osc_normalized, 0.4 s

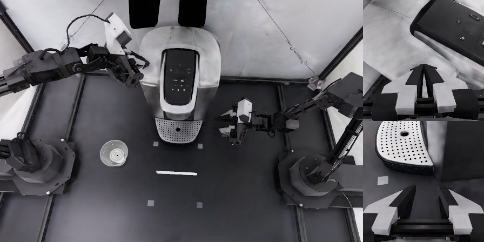R 188 -149 43, 13 89 -43, 99 -15 -1, 30. L 238 104 317, 46 -68 -56, -83 -56 0, 0. Camera -209 -9 878, 44 0 -90, 4 -100 2

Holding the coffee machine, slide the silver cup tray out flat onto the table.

[0.019, 0.043, -0.055, -0.001, -0.005, 0.026, 0.01, 0.000, 0.000, 0.002, 0.000, 0.000, 0.000, 1.00]
